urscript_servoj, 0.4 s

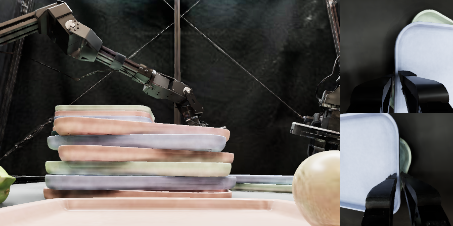R joints -45 -17 66 -21 18 81, 194 -304 27, 35 21 -91, -24 -92 -31, 4. L joints 28 46 -31 -5 57 -47, 272 -84 28, 7 -32 -94, -22 -93 30, 5. Camera -310 15 36, 97 1 26, 0 -100 1
servoj([-0.7896, -0.2931, 1.1552, -0.3697, 0.3070, 1.4054]) # right
rq_move(233) # right
servoj([0.4839, 0.8079, -0.5371, -0.0854, 0.9991, -0.8155]) # left
rq_move(232) # left

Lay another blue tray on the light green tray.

servoj([-0.7948, -0.3179, 1.1483, -0.3311, 0.3296, 1.3651]) # right
rq_move(255) # right
servoj([0.4827, 0.8122, -0.5599, -0.0788, 1.0411, -0.8248]) # left
rq_move(255) # left
